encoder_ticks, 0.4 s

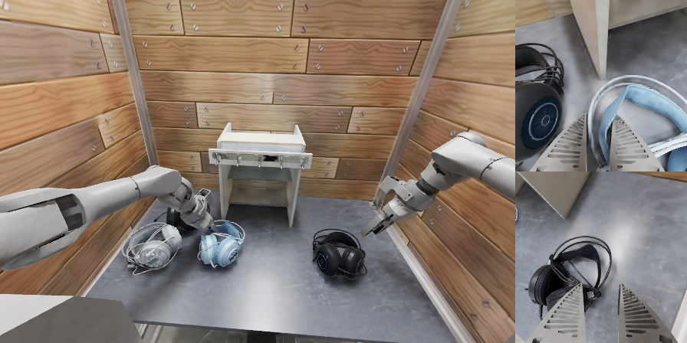R joints -31 -59 -48 -72 29 -70 56, 321 -392 140, 20 30 -93, 38 -90 -20, 60. L joints 32 41 65 -72 -69 54 8, 414 220 34, 43 -13 -89, -38 -92 -4, 41. Base. Camera -240 27 685, 88 0 -48, 1 -100 2
1691,1381,1498,1233,2373,1249,2684,60,2407,2515,2788,1229,1259,2658,2143,41,0,0,2048

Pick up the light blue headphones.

1686,1378,1507,1224,2384,1248,2681,80,2406,2518,2785,1223,1256,2665,2147,0,0,0,2048
